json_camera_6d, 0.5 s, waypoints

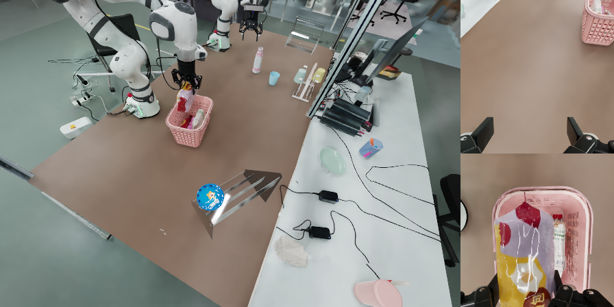R -215 -315 924, -15 55 82, 97 25 1, 62. L 130 -747 1212, -8 95 30, -100 -7 -5, 88. Camera 884, 8 -57 -82
{"right": {"position": [-0.215, -0.315, 0.924], "rotation": [0.201, -0.799, 0.567, 0.968, 0.251, 0.011], "gripper": 0.062}, "left": {"position": [0.130, -0.747, 1.212], "rotation": [0.028, 0.302, -0.953, -0.996, -0.067, -0.050], "gripper": 0.088}}

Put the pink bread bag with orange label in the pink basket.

{"right": {"position": [-0.228, -0.306, 0.917], "rotation": [0.198, -0.799, 0.568, 0.969, 0.246, 0.009], "gripper": 0.062}, "left": {"position": [0.130, -0.747, 1.212], "rotation": [0.026, 0.301, -0.953, -0.997, -0.067, -0.048], "gripper": 0.088}}
